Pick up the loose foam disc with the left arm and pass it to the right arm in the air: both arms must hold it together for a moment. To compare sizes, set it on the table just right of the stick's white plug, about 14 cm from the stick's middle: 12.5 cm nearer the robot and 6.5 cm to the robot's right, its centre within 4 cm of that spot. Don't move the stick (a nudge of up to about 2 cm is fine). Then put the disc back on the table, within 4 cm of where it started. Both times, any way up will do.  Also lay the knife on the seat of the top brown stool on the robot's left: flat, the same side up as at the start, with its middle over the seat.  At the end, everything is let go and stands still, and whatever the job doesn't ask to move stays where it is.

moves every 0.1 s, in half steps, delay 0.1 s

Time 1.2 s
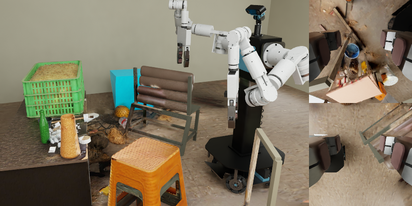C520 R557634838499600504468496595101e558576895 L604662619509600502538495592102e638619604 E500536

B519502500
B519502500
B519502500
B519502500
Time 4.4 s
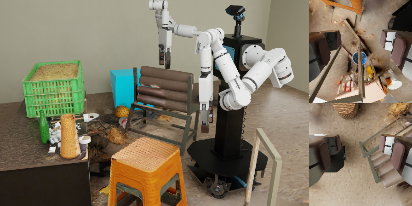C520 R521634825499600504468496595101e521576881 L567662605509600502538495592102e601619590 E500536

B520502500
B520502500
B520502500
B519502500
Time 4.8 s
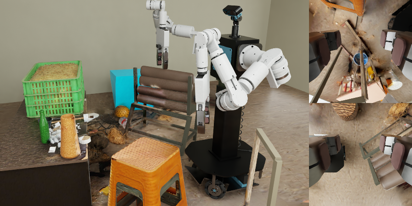C520 R516634823499600504468496595101e517576880 L563662604509600502538495592102e596619589 E500536

B519502500
B519502500
B519502500
B519502500
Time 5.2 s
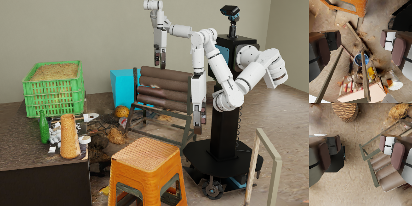C520 R511634821499600504468496595101e512576878 L558662602509600502538495592102e592619587 E500536

B519502500
B519502500
B520502500
B520502500
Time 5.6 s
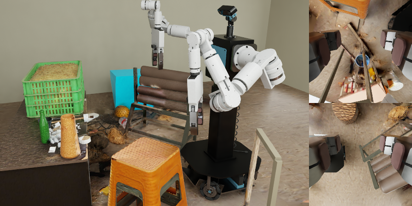C520 R507634819499600504468496595101e508576876 L554662600509600502538495592102e587619585 E500536

B520502500
B519502500
B519502500
B519502500
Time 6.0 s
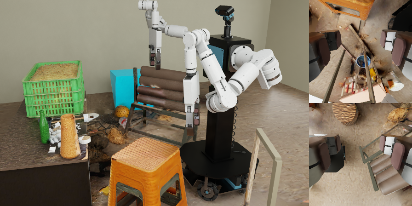C520 R502634818499600504468496595101e503576874 L549662598509600502538495592102e583619583 E500536

B519502500
B519501500
B519501500
B519502500
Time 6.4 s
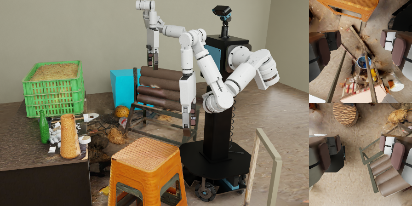C520 R498634816499600504468496595101e498576873 L544662597509600502538495592102e578619582 E500536

B520502500
B520502500
B520502500
B519502500
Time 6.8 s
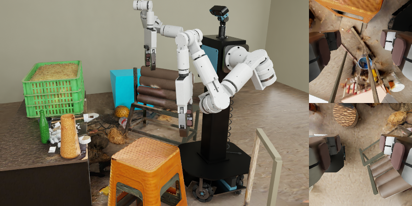C520 R493634814499600504468496595101e494576871 L540662595509600502538495592102e573619580 E500536

B519502500
B519502500
B519502500
B520502500
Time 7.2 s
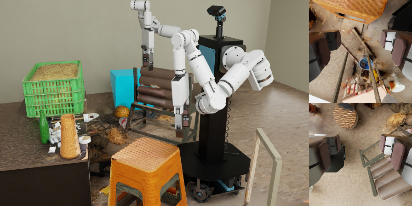C520 R489634812499600504468496595101e489576869 L535662593509600502538495592102e569619578 E500536

B519502500
B520502500
B519502500
B519502500
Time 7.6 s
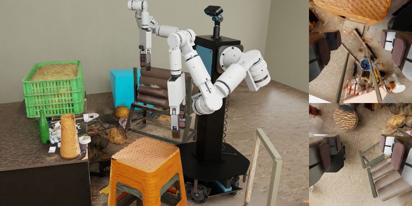C520 R484634811499600504468496595101e485576868 L531662592509600502538495592102e564619576 E500536

B519502500
B519502500
B520502500
B520502500
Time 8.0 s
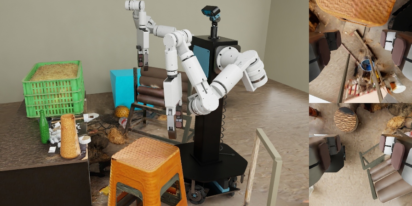C520 R480634809499600504468496595101e480576866 L526662590509600502538495592102e560619575 E500536

B520502500
B520502500
B519502500
B519502500
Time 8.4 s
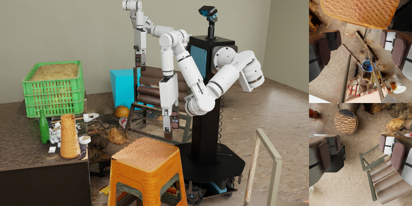C520 R475634807499600504468496595101e475576864 L521662588509600502538495592102e555619573 E500536

B519502500
B519502500
B519501500
B519501500
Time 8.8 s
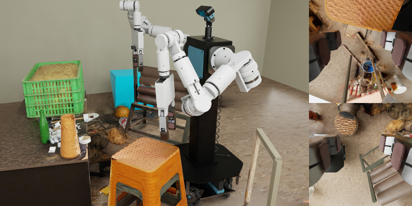C520 R470634805499600504468496595101e471576862 L517662586509600502538495592102e551619571 E500536

B520502500
B520502500
B520502500
B519502500
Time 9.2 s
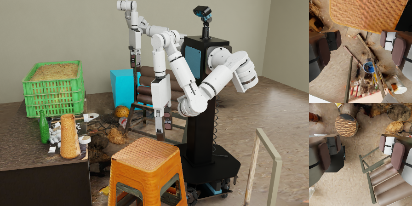C520 R466634804499600504468496595101e466576861 L512662585509600502538495592102e546619570 E500536

B519502500
B519502500
B514502500
B509501500
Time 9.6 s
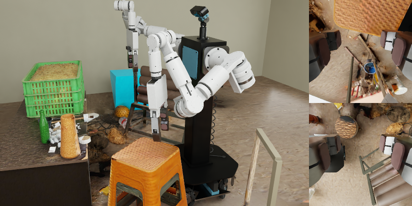C520 R461634802499600504468496595101e462576859 L508662583509600502538495592102e542619568 E500536

B505501500
hold
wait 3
L490502511
L479504525
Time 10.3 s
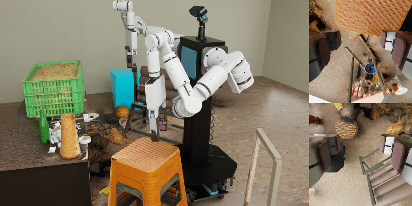C520 R460634801499600504468496595101e460576858 L506662583508600502538495592102e540619567 E500536

L466506537501500504500e499480489
L457508547e500476487
L449508552501500504500
L440510566
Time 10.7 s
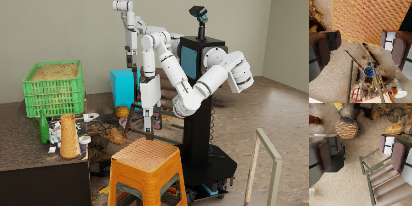C520 R460634801499600504468496595101e460576858 L498664591506600502538496592102e538616568 E500536

L429512579503500505500
L422512588502500507500
L421514589502500507500
L419514591502500507500
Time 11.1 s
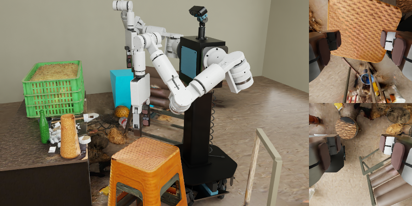C520 R459634801499600504467496594101e460576858 L482667608501600504538496592102e530615578 E500536

L419518591502500507500
L419522589503500510500
L421526591504500514500e478524564
L423530590506500515500e483532562
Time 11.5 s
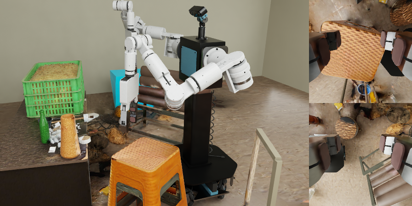C520 R460634801499600504467496594101e460576858 L464670627494600506537497593102e524614590 E500536

L424538595509500518500
L424540588508498522500
L427548585507498523500
L429550586509500524500
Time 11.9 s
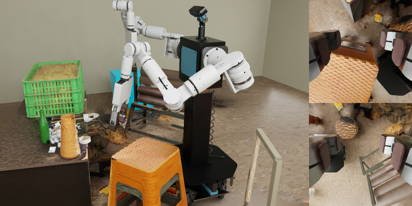C520 R460634801499600504468496595101e460576858 L446679646479597511536498593102e523623599 E500536

L432556583510498527500
L433560581511498531500
L437568582512498534500
L437572580512498534500
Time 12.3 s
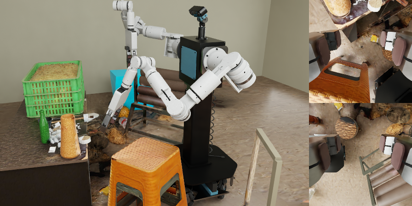C520 R460634801499600504468496595101e460576858 L429690665456588518536499593102e529639603 E500536

L440576577512498534500
L441576575511498535500
L449572571511498531500e590602560
L455566565510498527500e587588574
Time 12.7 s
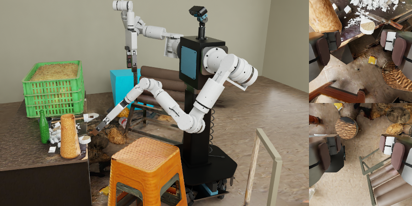C520 R460634801499600504468496595101e460576858 L413702681433571524534501594102e543659608 E500536

L464560556509498522500
L472552545506498519500
L474538533506498515500
L481530525505500510500
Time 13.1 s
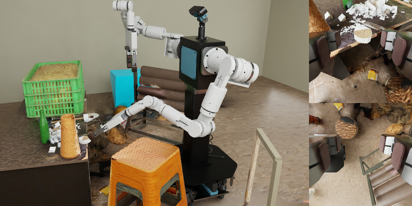C520 R460634801499600504468496595101e460576858 L404713692422557526533501595102e557672619 E500536

L489516513502500507500e520514528
L499510502e511508518
hold
hold
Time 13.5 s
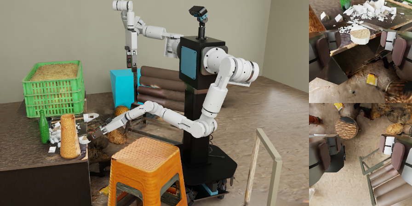C520 R460634801499600504468496595101e460576858 L402716694420553527532501595102e561674623 E500536

hold
L491506503
L479512506
L470520509
L463520511
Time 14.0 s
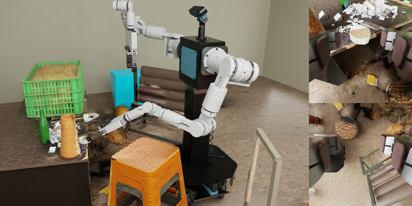C520 R460634801499600504468496595101e460576858 L400718695420553527533501595102e559674625 E500536

L458522511
L458526513
L462524513
L465520511e463472509
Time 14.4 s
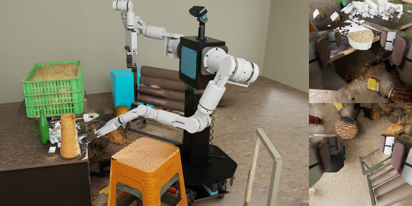C520 R460634801499600504468496595101e460576858 L391723698420553527532501595102e553670629 E500536

L473516510501500498460e466474501
L480514504499500497460
L489504503
hold
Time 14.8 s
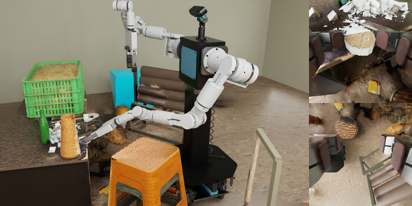C520 R460634801499600504468496595101e460576858 L386727699420554527532501595060e547666631 E500536

hold
hold
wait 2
R492502491497506497500 L503486503
R487504483496512492500 L509474505
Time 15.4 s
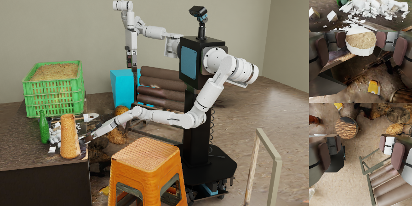C520 R459634801500600503468497595101e460577858 L386726699420554527532501595063e547665631 E500536

R482506477495516490500 L514458509
R478508471493518489500 L516446514
R474510466492522487500 L518434515509498499500
R469512460491528482500 L522424516518496498500
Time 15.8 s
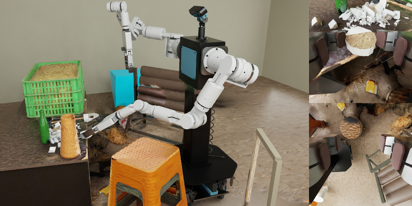C520 R455635796508600498481504598101e459579857 L388716702420554527532499595063e547666630 E500536

R465512454488532479500 L521426513528494497500
R460512449486534478500 L520434511535492495500
R460514449488536479500 L515440505538490494500e516512478
R461514447488536479500 L513446504540490492500e516512476
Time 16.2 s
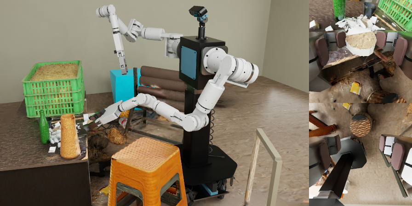C520 R447638786520597485507513599101e458583854 L393701706420549535526477594063e551668628 E500536

R459514446487534477500 L514450503540490494500
R458514448487534477500 L514454503540490494500
R459514446487536477500 L512458502540490492500e522514486
R459514446488536479500 L510458501540490492500e520512484
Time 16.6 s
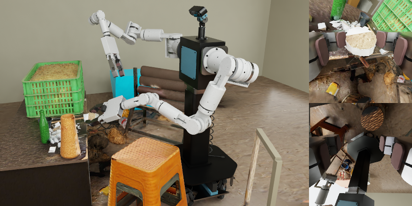C520 R438640774530590469536519591101e456587851 L396690706420541543517447583063e556671626 E500536

R458514448488536479500 L512460502538492494500
R460514449486536478500 L513462500538490494500
R459514446487536477500 L513460500540490492500
R460514449487534477500 L512462502540490492500e527514503
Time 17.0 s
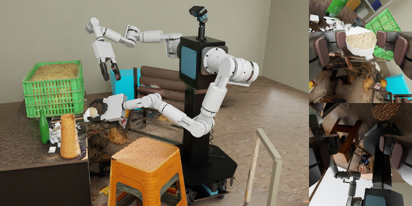C520 R428643762532581452563519575101e455593849 L398682706418532548508424565063e561675626 E500536

R458514448486536478500 L511460504540490492500e527514503
R458516448488536479500 L514462503538492494500
R460516449488534479500 L511460504540490492500
R460516449486534478500 L511462504539490492500
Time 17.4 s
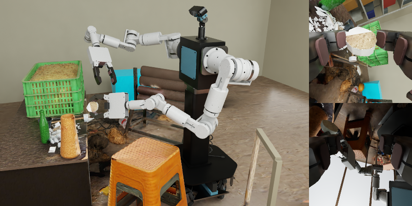C520 R419646749530571436583514554101e455601849 L401672707416521550500408539063e568678629 E500536

R462518451487534477500 L510466501534492494500e528510518
R460518451488536479500 L509470503531492496500e522508510
R465516454489532482500 L509474505527494496500
R469516460489528482500 L508480503523494495500
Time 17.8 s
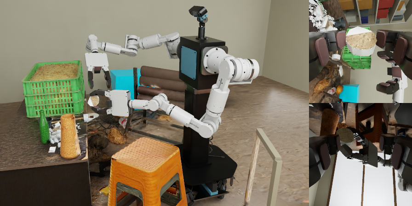C520 R410649737521559422596504528101e458611852 L403664708413512549494401513063e574680635 E500536

R475512466491524484500 L506484502518496496500
R480512472494520487500 L504486501513498498500e506504494
R482510477495516490500 L503494499506498500500e498504476
R487508481496512492500
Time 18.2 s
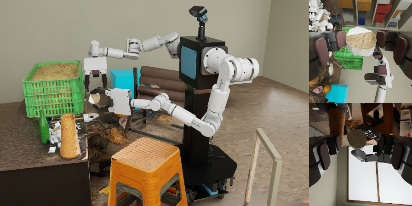C520 R404651730512552415599494511101e461618855 L404660709412507547492400499063e577681639 E500536

R492506491497506495500
hold
Re502494507
Re502494507
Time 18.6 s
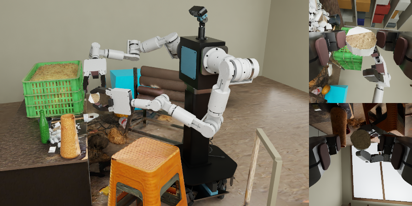C520 R403652728510550414599491507101e462620856 L404659708412507547492400499063e577681637 E500536

hold
hold
hold
R501504490
R501510477
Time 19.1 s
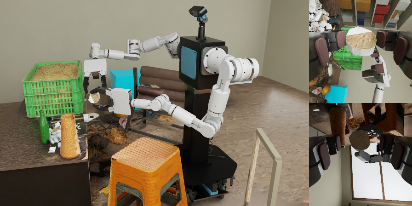C520 R403652728510550414599491507101e462620856 L404659708412507547492400499063e577681637 E500536

R503514467
R505516460
R506520458
R506522456
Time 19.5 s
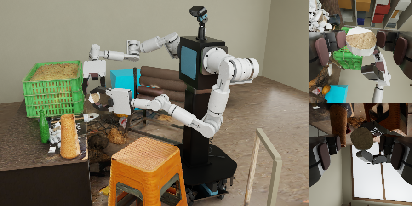C520 R402654722509550414599492506101e461621854 L404659709412507547492400499063e576681637 E500536

R507522460
R506518464
R504514474500500500460
R504512480500500500460
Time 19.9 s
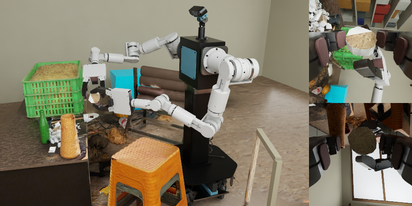C520 R403658714510550414599492506085e461624849 L404659709412507547492400499063e576681637 E500536

R501508490500500500496
R501502496
R503500499500500500509
R500500500500500500511
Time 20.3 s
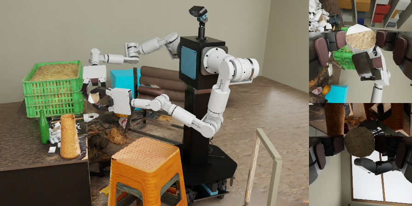C520 R404660711510550414599492506055e460625848 L404659709412506547492400499063e576681637 E500536

hold
R501500498500500500510
hold
hold
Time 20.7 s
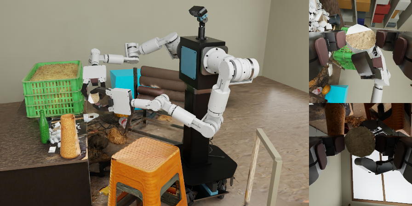C520 R404660711510550414599492506058e460625848 L404659709412507547492400499063e576681637 E500536

R500500500500500500505
R500500500500500500505
R502500501500500500507 L500500500501500498540
R502500501500500500507 L500500500500500500540
R500500500500500500505 L499498502500500500514
hold
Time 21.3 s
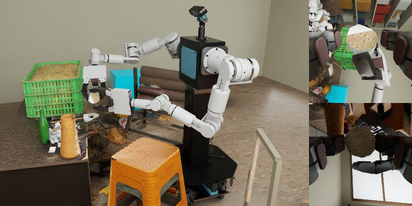C520 R404660711510550414599492507057e460625848 L404660709412507547492400500101e576681637 E500536

hold
hold
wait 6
R499498516 L511500487
R496496532 L521498475
